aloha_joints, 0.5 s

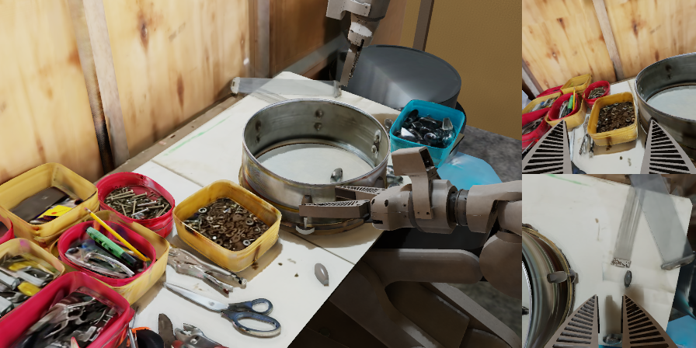R joints 42 -42 -142 -89 152 -53 -31, 548 -256 158, 17 2 -99, 15 -99 1, 34. L joints 166 39 -21 -166 -22 21 30, 366 263 194, 93 1 -36, -11 -95 -30, 119. Camera 49 1015 881, 40 -68 -61, -86 -51 0
[2.891, 0.687, -0.372, -2.890, -0.382, 0.371, 0.519, 0.99, 0.735, -0.740, -2.472, -1.552, 2.650, -0.921, -0.545, 0.29]

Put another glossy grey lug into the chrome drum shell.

[2.891, 0.687, -0.372, -2.890, -0.382, 0.371, 0.519, 0.99, 0.621, -0.763, -2.487, -1.478, 2.675, -0.806, -0.573, 0.28]
